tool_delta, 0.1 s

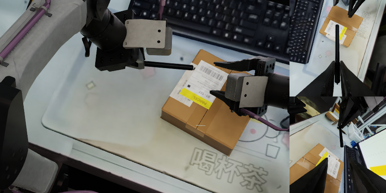R 136 741 379, -85 34 39, 10 -63 77, 48. L -13 725 409, 47 88 0, -6 4 -100, 12. Camera 881, 0 91 42, 100 0 0

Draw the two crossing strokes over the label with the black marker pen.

R502503508499500501499 L505513505490500504488
